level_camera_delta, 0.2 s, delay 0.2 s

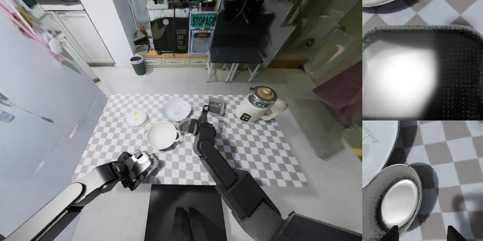R 79 506 262, -3 80 59, 97 18 -19, 38. L -200 535 63, 30 90 31, 70 1 -72, 98. Base. Camera 615, -1 87 50, 100 1 0

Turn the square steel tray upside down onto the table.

R500501500500500500501 L497542490498500502459 B500500500
